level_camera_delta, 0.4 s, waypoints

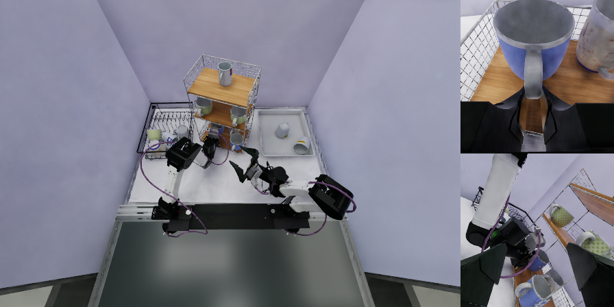R 26 701 388, -87 -34 36, 49 -67 55, 91. L -100 906 654, 16 12 98, 99 3 -16, 15. Camera 956, -1 87 50, 100 1 0

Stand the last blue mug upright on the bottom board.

R500500500500500500500 L503491503502501498485
